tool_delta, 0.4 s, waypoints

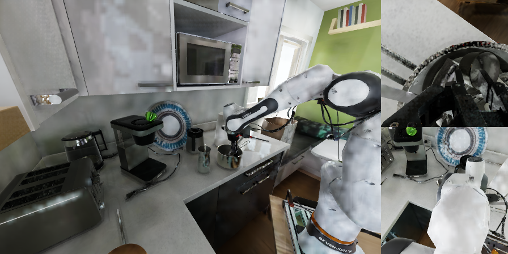R 311 480 766, 24 97 -1, -41 9 -91, 24. Camera 564, 0 35 94, 100 0 0

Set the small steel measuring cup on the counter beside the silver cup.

R503496515501501499499
